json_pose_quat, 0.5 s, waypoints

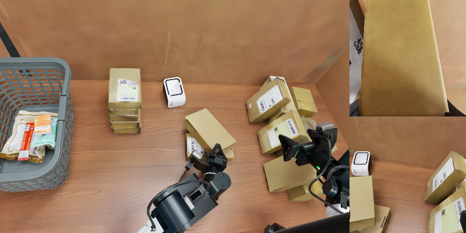R 284 -294 320, 92 17 -35, 18 -98 0, 103. L 333 -105 106, 94 -32 -12, 9 -9 99, 49. Camera -17 198 921, 52 -16 -84, -9 -99 13
{"right": {"position": [0.284, -0.294, 0.320], "rotation": [0.053, -0.817, -0.074, -0.569], "gripper": 0.103}, "left": {"position": [0.333, -0.105, 0.106], "rotation": [0.531, 0.619, 0.417, 0.401], "gripper": 0.049}}

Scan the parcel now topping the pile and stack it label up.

{"left": {"position": [0.502, -0.028, 0.162], "rotation": [0.541, 0.495, 0.436, 0.522], "gripper": 0.007}}
